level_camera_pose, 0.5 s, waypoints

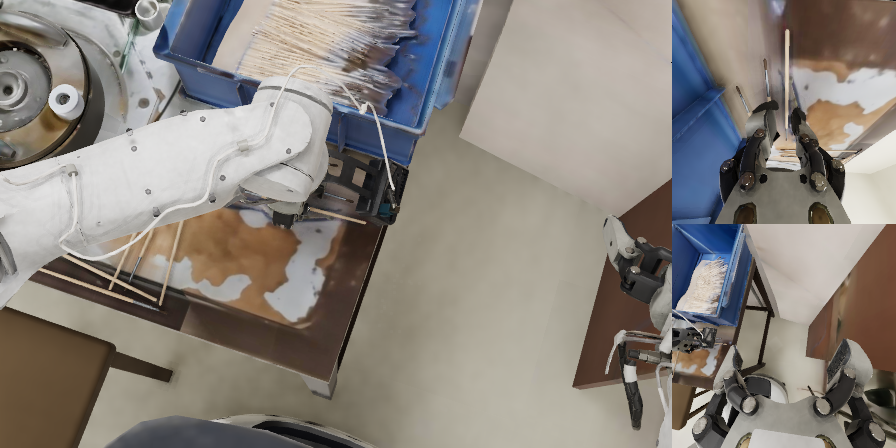R 301 713 167, 13 60 79, 99 2 -17, 120. L -47 975 268, 2 100 4, -26 4 -96, 17. Camera 996, 0 97 24, 100 0 0
R575678292513560579599502483120 L488744317502600504474504404017

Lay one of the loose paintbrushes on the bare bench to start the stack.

L488746316502600504474504404016
